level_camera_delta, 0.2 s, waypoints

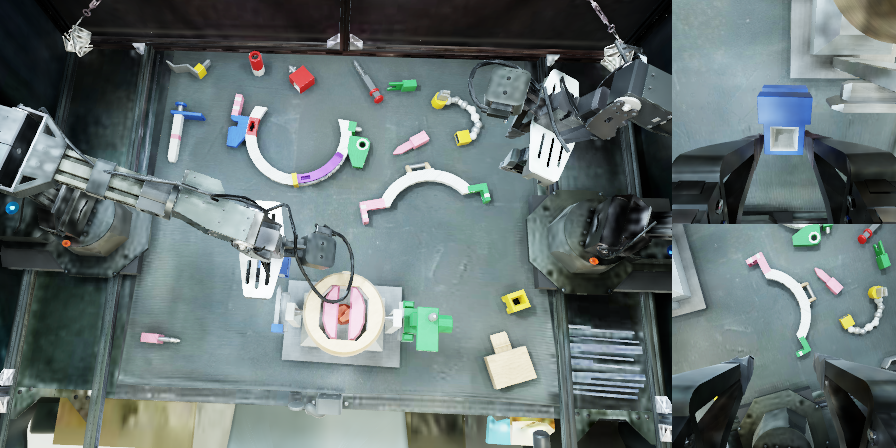R 253 706 312, -32 94 10, 31 1 95, 45. L -126 870 178, -1 100 0, -7 0 -100, 32. Camera 1008, 0 96 27, 100 0 0

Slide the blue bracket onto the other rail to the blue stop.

R500500500500500500501 L499501490500500499468
